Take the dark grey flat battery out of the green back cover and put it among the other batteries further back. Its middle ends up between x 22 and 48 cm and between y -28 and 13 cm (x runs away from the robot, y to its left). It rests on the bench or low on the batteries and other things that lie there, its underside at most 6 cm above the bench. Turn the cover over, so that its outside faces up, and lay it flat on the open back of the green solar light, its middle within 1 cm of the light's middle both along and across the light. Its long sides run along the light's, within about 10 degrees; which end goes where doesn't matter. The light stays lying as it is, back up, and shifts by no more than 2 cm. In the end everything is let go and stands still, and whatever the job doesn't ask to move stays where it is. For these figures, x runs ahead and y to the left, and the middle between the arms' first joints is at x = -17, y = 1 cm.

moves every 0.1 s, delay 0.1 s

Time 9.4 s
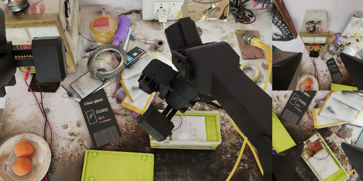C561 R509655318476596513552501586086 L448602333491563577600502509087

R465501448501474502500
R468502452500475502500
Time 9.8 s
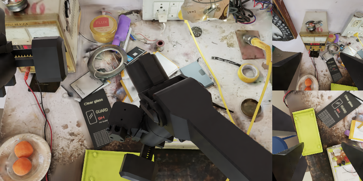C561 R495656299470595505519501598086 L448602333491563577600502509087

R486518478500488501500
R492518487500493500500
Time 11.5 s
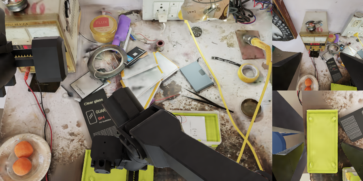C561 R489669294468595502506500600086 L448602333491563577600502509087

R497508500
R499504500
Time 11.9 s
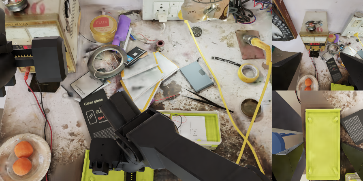C561 R488671294469595502506500600076 L448602333491563577600502509087

R500500500500500500492
R500500500500500500493
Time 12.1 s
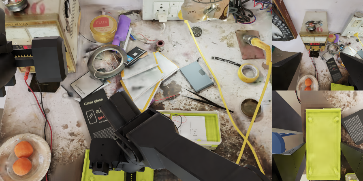C561 R488671294469595502506500600075 L448602333491563577600502509087

R500500500500500501493
R500501500500500500493
hold
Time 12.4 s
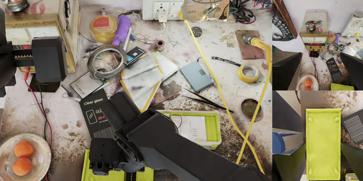C561 R488671294468595502506500600074 L448602333491563577600502509087

hold
R500500500500500500504
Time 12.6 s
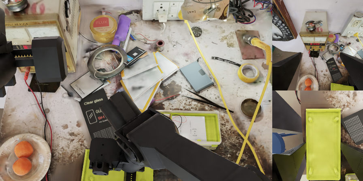C561 R488671294468595502506500600074 L448602333491563577600502509087

hold
R500500500500500500490
R500494500
R500489500500500500504
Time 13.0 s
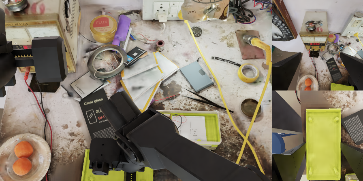C561 R488671294468595502506500600073 L448602333491563577600502509087

R503478502499505499500
R507469504498510499500
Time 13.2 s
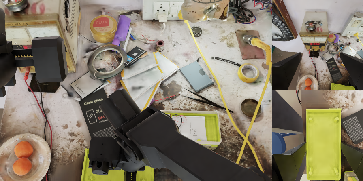C561 R488667294469595502508501600073 L448602333491563577600502509087

R514461509496522497500
R519458511494532495500
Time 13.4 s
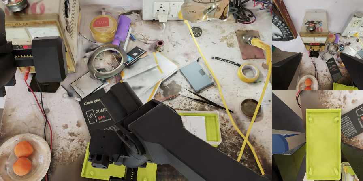C561 R491660295471596503520503598074 L448602333491563577600502509087

R525457515493544494500
R530459517493552493500
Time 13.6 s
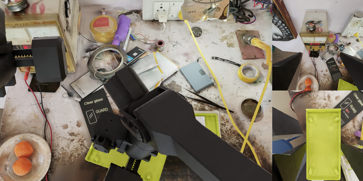C561 R495651298477597506548506588074 L448602333491563577600502509087

R533465519493557493500 L506503497502502500500
R535471519494558494500 L511505495503503500500
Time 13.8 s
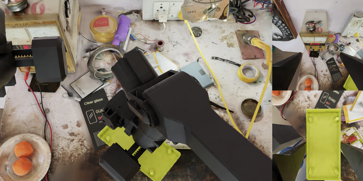C561 R502643301486599509578505562074 L448603332491563577600502509087

R536483519496559495500 L523511491505507500500
R536492519497559494500 L531515488506509500500
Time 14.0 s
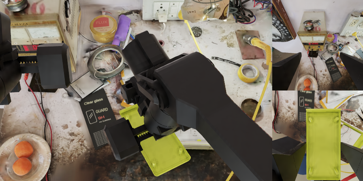C561 R509639305493599511597504525074 L452604331495560580600502505087

R533498519498557494500 L542520483509513499500
R531498518500555495500 L548523481510516499500
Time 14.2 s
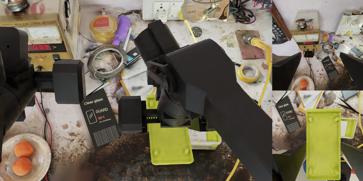C561 R515639309503599510599499484074 L461608327502556583600502496087

R527499515501546496500 L553525478511519498500
R523499512501538496500 L556526477512521497500
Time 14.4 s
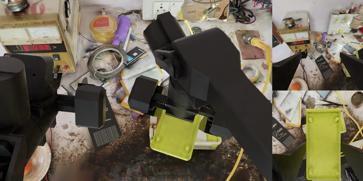C561 R521639313510599509587496451074 L472612322514549586599501484087

R515500508501524497500 L558527476512522496500
R508500505501514499500 L558527475512523495500
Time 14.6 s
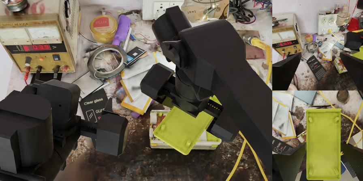C561 R525639314514599507576494435074 L484618316529541586595500468087

R503500502500506500500 L555526476511522495500
L552525478510521494500
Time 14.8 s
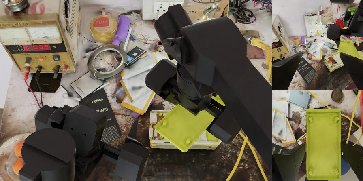C561 R525639315515599507573494432074 L496623310543533584589500454087

L545521481508518494500
L539518483506515495500
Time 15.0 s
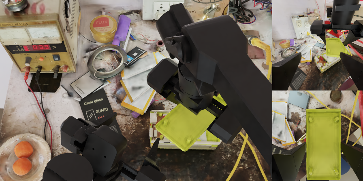C561 R526639315515599506573493432074 L506627305556526579582499442087

L528513488504510496500
L519508491503507497500
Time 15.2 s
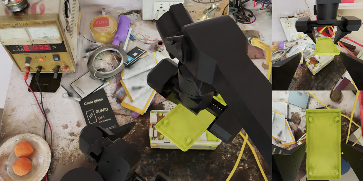C561 R526639315515599506573493432074 L512629301563522574576498435087

L508504496502503499500
L503501499
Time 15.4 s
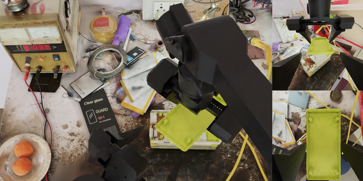C561 R525639315515599506573493432074 L514630300565520573575498433087

hold
hold
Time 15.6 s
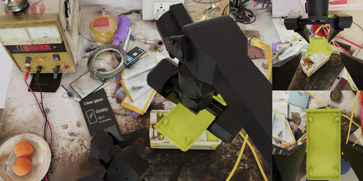C561 R525639315514599506573493432074 L514630300565521573575498434087

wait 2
L500502501500500499500
L501503502500500498500
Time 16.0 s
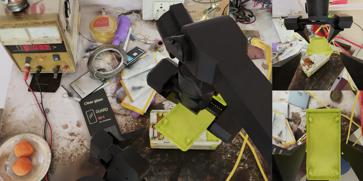C561 R525639315514599506573494432074 L514630301565520573575498434087

L504505506501499496500
L507507510502499496500
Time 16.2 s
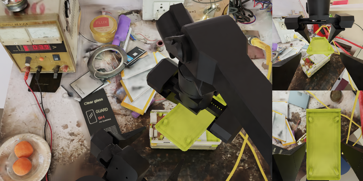C561 R525639315514599506573494432074 L515632302565519573575497434087

L510504512502500497500
L510504513501500498500
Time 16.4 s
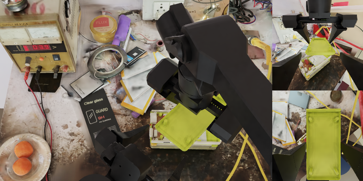C561 R525639315514599506573493432074 L517632304565516574575496434087

L510503513
L509502512
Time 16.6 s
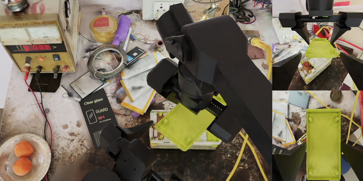C561 R525639315514599506573493432074 L519633306565515574576495435087

L506501507
L503501503
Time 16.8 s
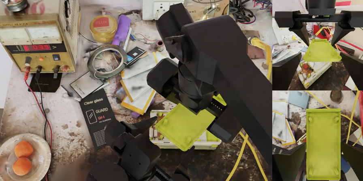C561 R525639315514599506573493432074 L520633308565515574575495435087

L502501501500500500480
L501500501500500500480
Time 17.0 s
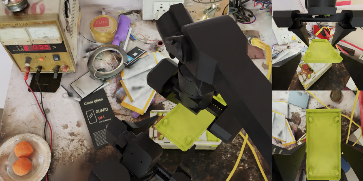C561 R525639315514599506573494432074 L521634308566515574575495434076

L500499500500500500492
L500499500500500500494
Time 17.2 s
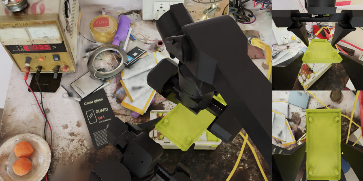C561 R525639315515599506573493432074 L521634308566516574575495434074

L500500500500500500494
L500500500500500500493
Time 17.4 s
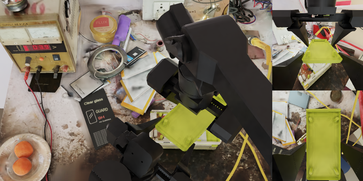C561 R525639315514599506573493432074 L521634308566516574575495434074

L500500500500500500504
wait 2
L500500500500500500490
R500499500500500500514
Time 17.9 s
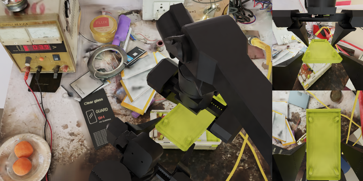C561 R525639315514599506573493432074 L521634308566516574575495434074

R500499501501499500513 L500500500500500500504
R500497500501500500509
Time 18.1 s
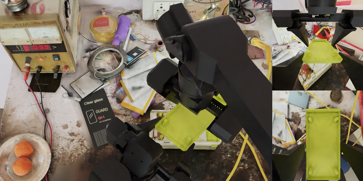C561 R525639315514599506573494432088 L521634308565516574575495435073

R500496499
R498490499
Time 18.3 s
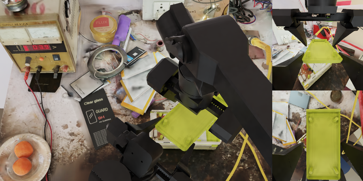C561 R525638315515599507573494432086 L521634308565516574575495435073

R498485499
R498482499 L500500500508502509500
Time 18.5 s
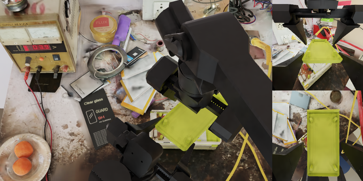C561 R525635315514599507573494432086 L521634308565516574575495435073

R498482499 L500500500515503517500
R498488499 L500500500525506530500
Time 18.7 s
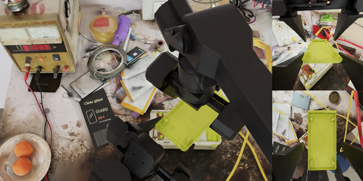C561 R524632314514599507573494432086 L521633308566515574573510433073

R499493499 L500500500532507539500
R500497500 L500501500536508544500
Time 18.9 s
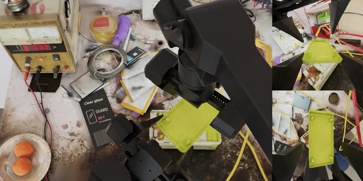C561 R524630314514599507573494432086 L522634307566515573563543435073

L500500500537508544500
L500500500538508544500
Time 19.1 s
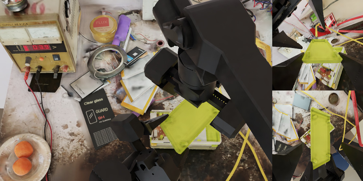C561 R524630314514599507573494432086 L522635306567515572541574447073

L500500499537508544500
L500501499537508544500
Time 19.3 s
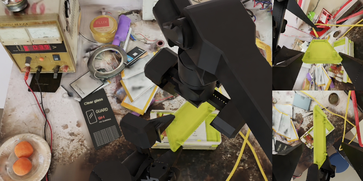C561 R524630314514599507573494432086 L523636306568514572513594469073

L500500500537508545500
L500500500537508545500
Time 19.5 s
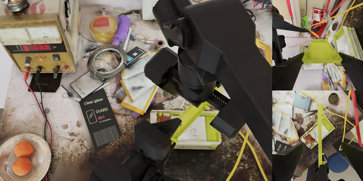C561 R524630314515599507573494432086 L522637306569515571483598496073

L500500500537508544500
L500500500537508544500
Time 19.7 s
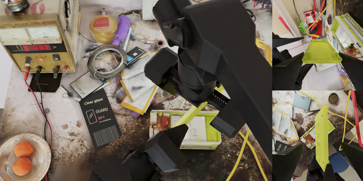C561 R524630314515599507573494432086 L522639306569517571455587523073

L500501499537508544500
L500501500535508543500
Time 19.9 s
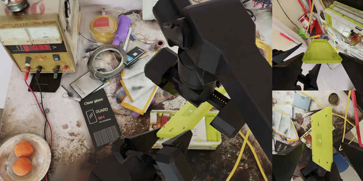C561 R524630314515599507573494432086 L521640307569518571436561547073

L500501500534508541500
L500500500525505529500
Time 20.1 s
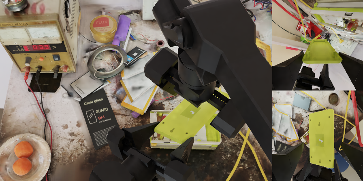C561 R524630314515599507573494432086 L520640308568519571427527563073

L500501500516503519500
L500501499506501508500
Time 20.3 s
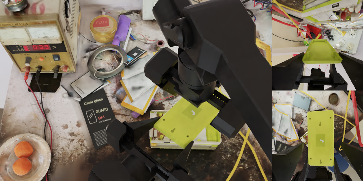C561 R524630314515599507573494432086 L520640308568519571427510568073

L500500499502501503500
hold
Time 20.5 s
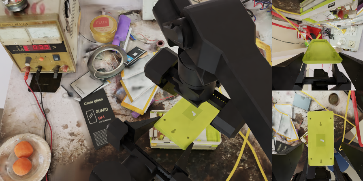C561 R524630314515599507573494432086 L519640308568519571427506568073

hold
hold
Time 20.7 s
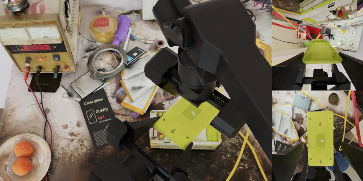C561 R524630314515599507573494432086 L519640308568519571427506568073

hold
R500501501
R498503501500499499500
R499508502
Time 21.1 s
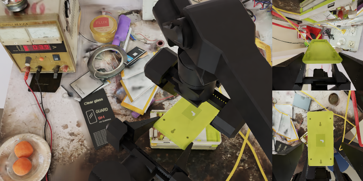C561 R524630314515599507573494432086 L519640308568519571427506568073

R500513503501499498500
R501515503
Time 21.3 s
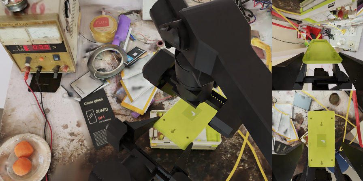C561 R524633315516598507574493433086 L519640308568519571427506568073

R502515502
R502511501
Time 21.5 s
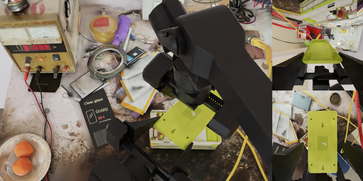C561 R524636315517598508574493433086 L519640308568519571427506568073

R501509501
R500504500500500499482
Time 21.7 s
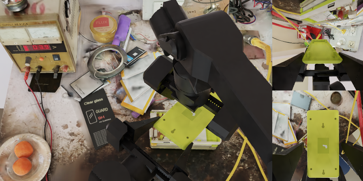C561 R524637315517598508574493433086 L519640308568519571427506568073

R501501500500500499482
R500500500500500500492
